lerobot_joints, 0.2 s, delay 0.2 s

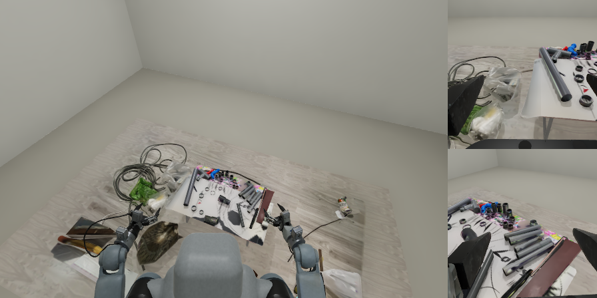R joints -100 57 68 133 41 -30 -24, 427 -311 220, 91 32 -27, 33 -94 1, 87. L joints 100 -63 -73 -134 -39 33 26, 419 336 230, 93 -25 -26, -26 -97 0, 101. Camera -88 -18 1243, 68 -3 -74, 0 -100 3
{"right_j1.pos": -100.1, "right_j2.pos": 57.4, "right_j3.pos": 68.0, "right_j4.pos": 132.7, "right_j5.pos": 41.0, "right_j6.pos": -30.1, "right_j7.pos": -23.8, "right_grip.pos": 86, "left_j1.pos": 99.9, "left_j2.pos": -63.5, "left_j3.pos": -73.3, "left_j4.pos": -133.8, "left_j5.pos": -38.6, "left_j6.pos": 33.4, "left_j7.pos": 26.2, "left_grip.pos": 100}

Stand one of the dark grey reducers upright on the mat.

{"right_j1.pos": -86.5, "right_j2.pos": 41.4, "right_j3.pos": 45.4, "right_j4.pos": 118.7, "right_j5.pos": 39.0, "right_j6.pos": -23.4, "right_j7.pos": -28.7, "right_grip.pos": 51, "left_j1.pos": 99.9, "left_j2.pos": -63.5, "left_j3.pos": -73.3, "left_j4.pos": -133.8, "left_j5.pos": -38.6, "left_j6.pos": 33.4, "left_j7.pos": 26.2, "left_grip.pos": 100}
